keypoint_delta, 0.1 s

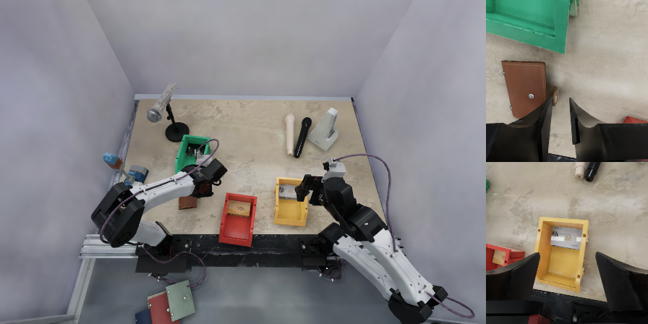R 246 793 332, -20 57 80, 97 24 7, 86. L -157 919 371, -17 87 45, 98 14 11, 22. Camera 962, 1 87 48, 100 -1 0

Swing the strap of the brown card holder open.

R500500500 L508476514493503500481495498
